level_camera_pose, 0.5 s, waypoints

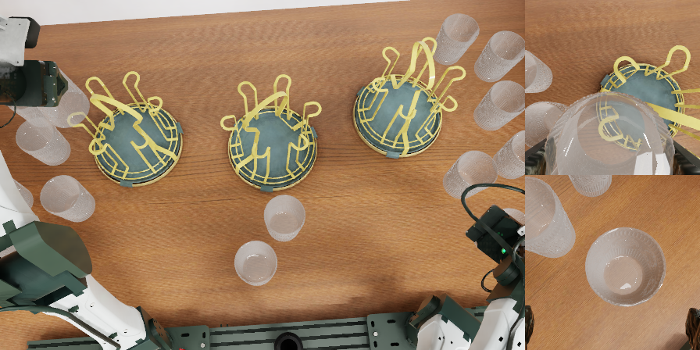R 409 743 153, 37 81 46, 76 3 -65, 93. L -373 624 385, 8 87 49, 100 -5 -8, 67. Camera 903, -2 94 34, 100 2 0
R602686288537581546576503435093 L407656346508587549600495492067

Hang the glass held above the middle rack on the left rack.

R603690286537583542574500433093 L406655344505587550600498492026
